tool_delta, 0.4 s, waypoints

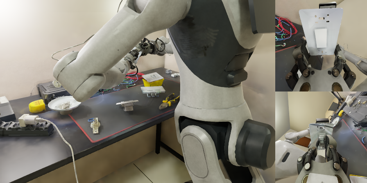R -31 196 1059, -74 -3 -67, -36 86 36, 20. L -8 216 1030, 39 -10 92, 41 -87 -27, 86. Camera 420, 0 38 93, 100 0 0

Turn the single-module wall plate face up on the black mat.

R500499501500500500534 L500498499501500500474
